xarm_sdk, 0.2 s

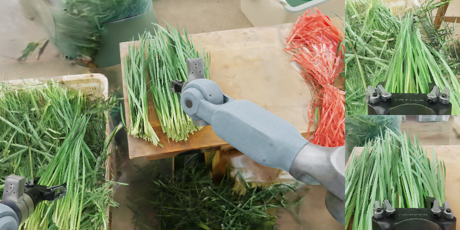R 699 101 58, 63 23 -74, 34 -94 0, 67. L 334 436 -63, 60 1 -80, 1 -100 -1, 79. Camera 125 20 913, 46 10 -88, 21 -98 0
right.set_servo_cartesian([698.8, 101.5, 57.7, -179.9, -41.9, 19.7])
right.set_gripper_position(551)
left.set_servo_cartesian([333.6, 436.0, -63.4, -179.5, -36.9, 0.5])
left.set_gripper_position(644)

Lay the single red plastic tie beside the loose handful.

right.set_servo_cartesian([690.8, 84.8, 94.1, -179.8, -42.0, 18.8])
right.set_gripper_position(519)
left.set_servo_cartesian([343.2, 427.5, 5.6, -179.9, -37.9, 0.7])
left.set_gripper_position(311)
